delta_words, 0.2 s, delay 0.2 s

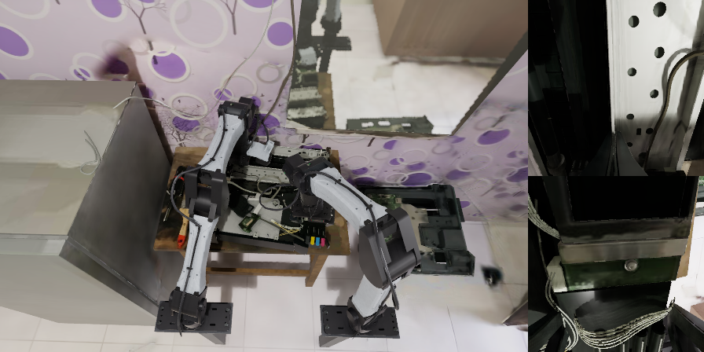R 139 861 387, 14 99 -5, 97 -15 -17, 74. L -79 875 603, 1 100 0, -17 0 -99, 2. Camera 965, -1 84 53, 100 1 0

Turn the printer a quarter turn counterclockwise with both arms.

R left 4 up 2 away 1 tipleft 2 close 41 L left 1 up 7 away 2 tipaway 1 close 2
